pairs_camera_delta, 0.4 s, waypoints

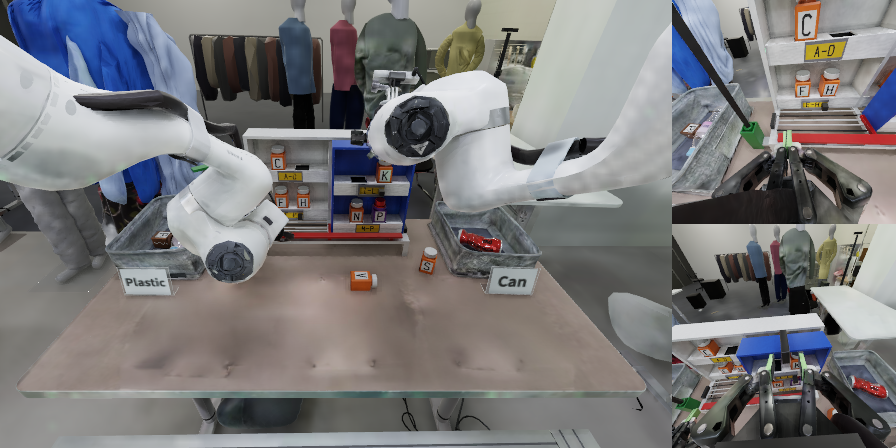R 100 -189 663, 3 -23 97, 100 4 -2, 42. L -198 4 773, -13 -16 98, 99 -5 12, 0. Camera 561, 2 -83 -55

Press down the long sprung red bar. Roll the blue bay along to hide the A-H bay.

R: position x=-1 y=-9 z=+34 rotation rx=+0.0 ry=-0.2 rz=+0.0 grip=-4 | L: position x=-4 y=+18 z=+43 rotation rx=-0.6 ry=-0.2 rz=-0.7 grip=-1
